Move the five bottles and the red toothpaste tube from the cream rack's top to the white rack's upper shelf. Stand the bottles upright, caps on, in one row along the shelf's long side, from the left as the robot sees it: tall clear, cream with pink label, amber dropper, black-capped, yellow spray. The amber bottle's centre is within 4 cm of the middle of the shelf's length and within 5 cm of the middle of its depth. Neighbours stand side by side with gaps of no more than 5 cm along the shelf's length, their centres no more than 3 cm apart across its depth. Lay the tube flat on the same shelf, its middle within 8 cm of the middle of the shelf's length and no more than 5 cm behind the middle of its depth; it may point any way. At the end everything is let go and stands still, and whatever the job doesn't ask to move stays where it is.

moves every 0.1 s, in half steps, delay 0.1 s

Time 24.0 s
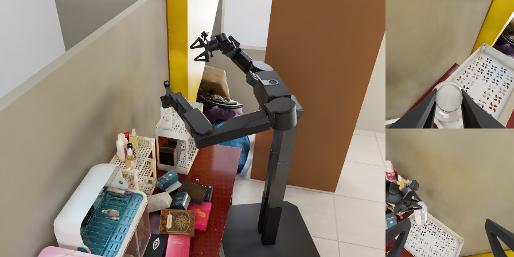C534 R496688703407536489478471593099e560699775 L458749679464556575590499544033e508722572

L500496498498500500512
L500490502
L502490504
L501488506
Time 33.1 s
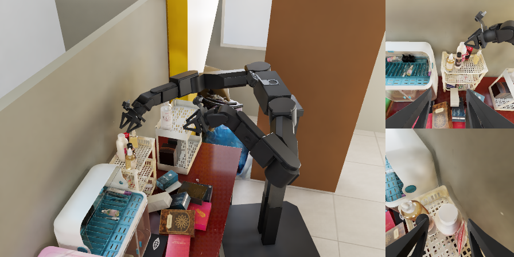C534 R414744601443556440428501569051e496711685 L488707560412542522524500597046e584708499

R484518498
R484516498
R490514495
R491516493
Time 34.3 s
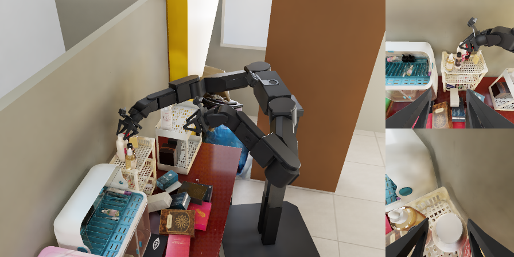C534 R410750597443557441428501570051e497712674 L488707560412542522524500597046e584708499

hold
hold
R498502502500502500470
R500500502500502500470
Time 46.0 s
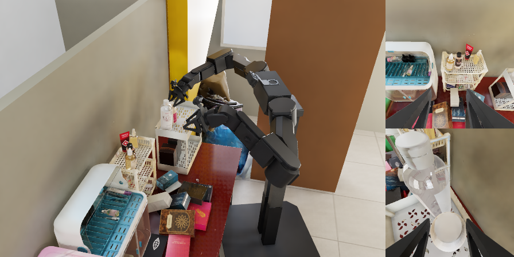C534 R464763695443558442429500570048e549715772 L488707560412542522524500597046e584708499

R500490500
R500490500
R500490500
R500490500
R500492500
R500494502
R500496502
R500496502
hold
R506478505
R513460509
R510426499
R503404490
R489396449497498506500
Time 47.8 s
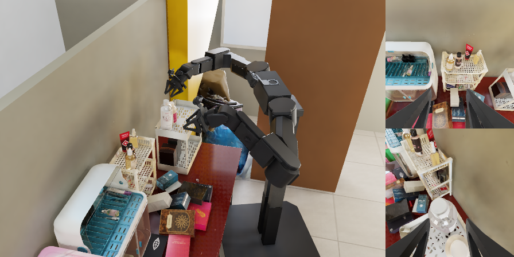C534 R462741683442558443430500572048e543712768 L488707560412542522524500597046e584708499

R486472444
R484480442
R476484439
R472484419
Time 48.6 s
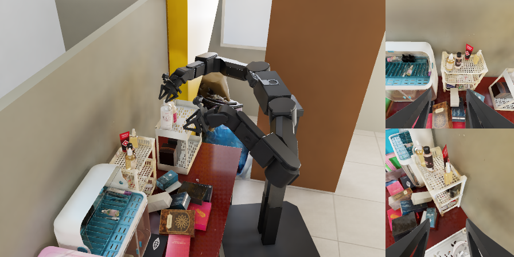C534 R456736661443557441428501570048e524713755 L488707560412542522524500597046e584708499

R479496435
R475498447
R467502446
R465504430
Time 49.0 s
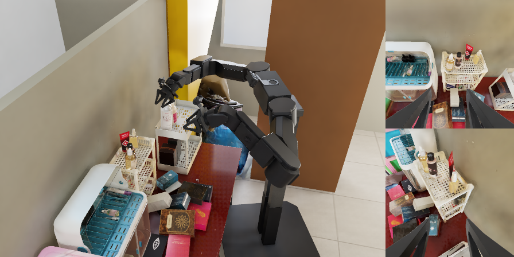C534 R451737648443557441429501570048e515714745 L488707560412542522524500597046e584708499

R478500437
R473502447
R463502446
R461504432
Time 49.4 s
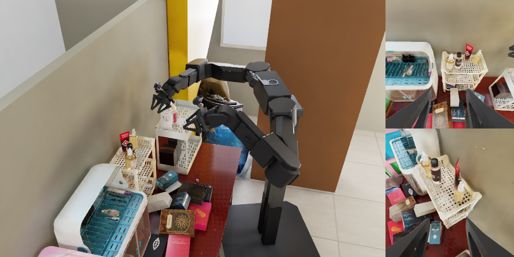C534 R447738637443557441428501570048e508715734 L488707560412542522524500597046e584708499

R476500439
R471502449
R463502448
R461506432
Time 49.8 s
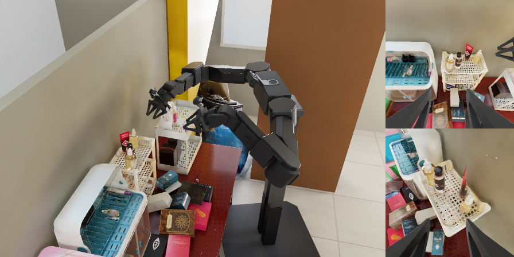C534 R442740625443557441428501570048e503715723 L488707560412542522524500597046e584708499

R474502441
R471504447
R461506448
R458510437
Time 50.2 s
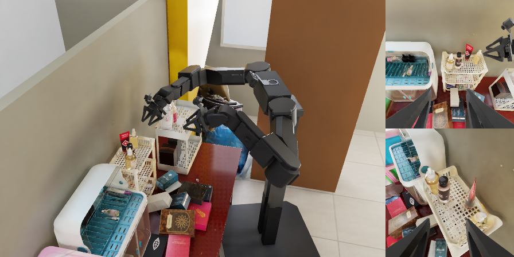C534 R437742614444557441428501569048e499716712 L488707560412542522524500597046e584708499

R474506445
R472508461
R467510472
R469512473
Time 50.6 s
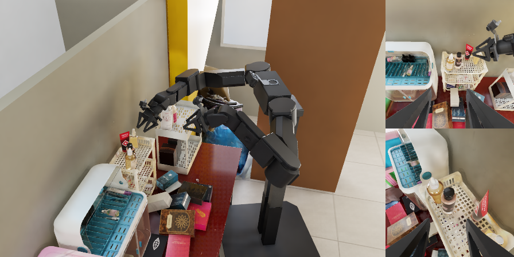C534 R433744604444557440428501569048e496716701 L488707560412542522524500597046e584708499

R479512472
R482510478
R484510484
R485510486
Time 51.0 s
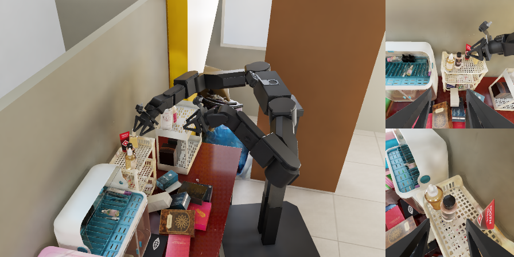C534 R429746599443557441428501570048e496716694 L488707560412542522524500597046e584708499

R491508489
R493508489
R491512489
R489514489
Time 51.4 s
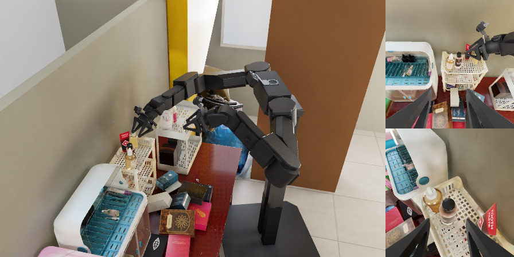C534 R427747598443557441429501570048e496716692 L488707560412542522524500597046e584708499

R493512489
R497508494
R498506496
R498506496
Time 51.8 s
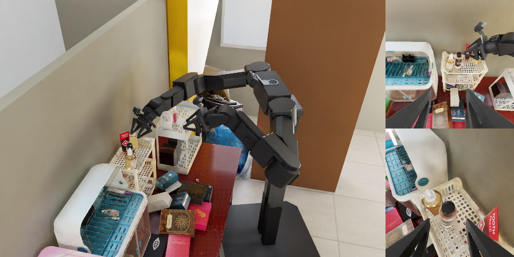C534 R426748597443557441429501570048e496716690 L488707560412542522524500597046e584708499

R498504496
R498504496
R500504496
hold
hold
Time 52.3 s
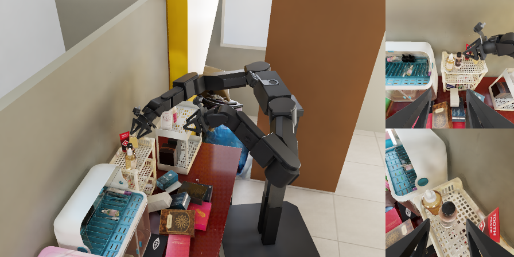C534 R426748596442557441429500570048e496716689 L488707560412542522524500597046e584708499

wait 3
R493514491
R486526484
R482536482
R483542486
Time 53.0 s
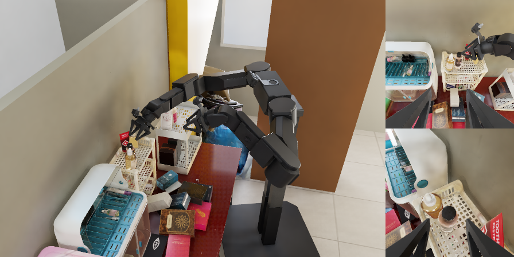C534 R425749594442556440428499569048e496717686 L488707560412542522524500597046e584708499

R483540494
R486530501
R488524499
R490520497
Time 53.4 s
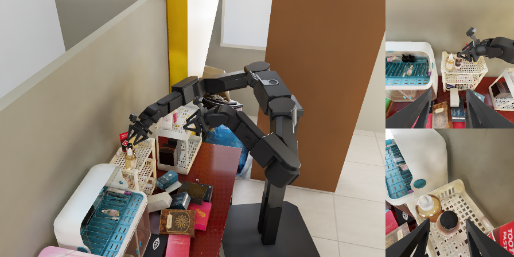C534 R422754591442556441428500570048e496718681 L488707560412542522524500597046e584708499

R495522493
R494524495
R494524495
R492522497
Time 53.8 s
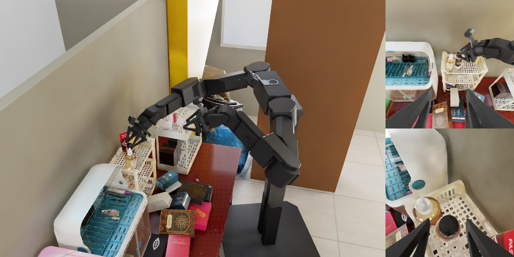C534 R420756590442556441428500570048e496719678 L488707560412542522524500597046e584708499

R496518500
R500514502
R502512504
R502512504
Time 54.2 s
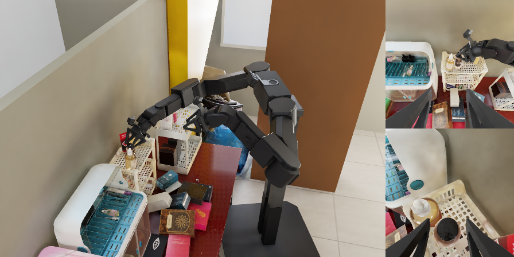C534 R419757589442556441428500570048e497719676 L488707560412542522524500597046e584708499

R502510502
R502510504
R502508502
R500504502
hold
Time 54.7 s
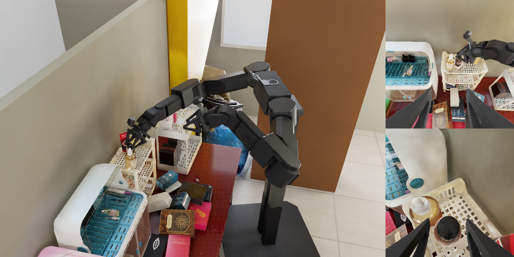C534 R420758589443557441428500570048e497719676 L488707560412542522524500597046e584708499

hold
hold
R500500502500500500466
R500500502500500500466
R500500502500500500480
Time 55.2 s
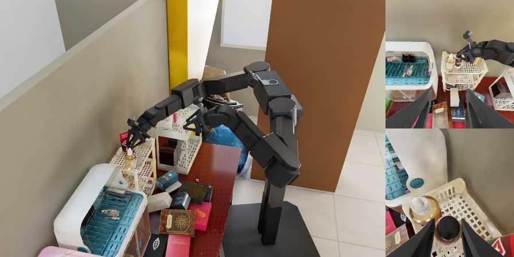C534 R420759589443557441428500570030e497720676 L488707560412542522524500597046e584708499

R500500500500500500489
R500500500500500500489
R500500500500500500489
R500486502
R500474502
R507456511
R514446522
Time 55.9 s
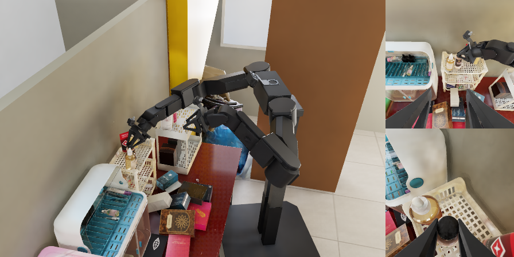C534 R420759590443558442429500570026e496719678 L488707560412542522524500597046e584708499

R524436541
R529430553
R537432546496496504490
R544440543496496504490
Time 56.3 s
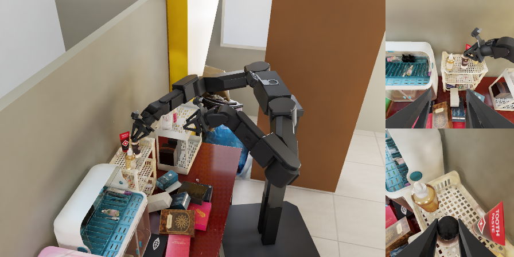C534 R424755597443560444430499571026e496719688 L488707560412542522524500597046e584708499

R550442541494496503490
R551444548496496504490
R536454536496496504490
R536458536496498504490
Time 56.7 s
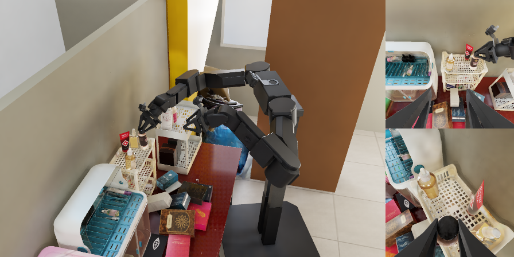C534 R433749609443560444430500571026e497718704 L488707560412542522524500597046e584708499

R544458543
R551458556496498504490
R533466546
R538472540
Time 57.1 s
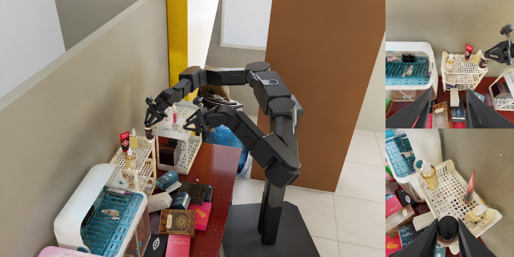C534 R440745618441559444431499572026e500717715 L488707560412542522524500597046e584708499

R546476545
R552474558
R535478548
R538486544
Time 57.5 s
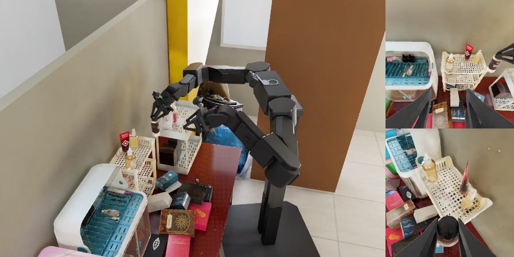C534 R447742627441558444431499572026e503717726 L488707560412542522524500597046e584708499

R547490547498500500490
R552492562
R535488548
R538490544
